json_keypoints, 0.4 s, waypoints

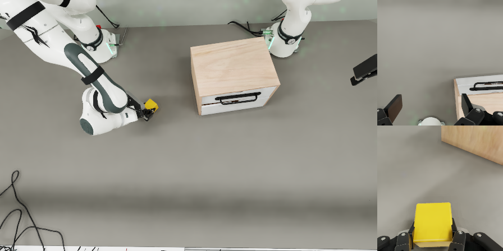R 373 -200 34, -55 47 -69, 65 76 0, 48. L 525 478 486, -8 2 -100, 5 -100 -3, 89. Camera 797 34 930, -34 -4 -94, 0 100 -4
{"right": {"points": [438.8, -256.2, 117.7, 351.0, -226.0, 34.3, 395.5, -174.0, 34.3]}, "left": {"points": [533.7, 475.6, 605.3, 527.3, 424.2, 484.3, 521.7, 532.5, 487.2]}}

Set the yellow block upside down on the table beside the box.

{"right": {"points": [441.6, -254.8, 104.4, 341.9, -239.9, 19.6, 413.4, -158.0, 19.6]}, "left": {"points": [533.6, 475.5, 605.4, 527.3, 424.1, 484.3, 521.7, 532.4, 487.2]}}
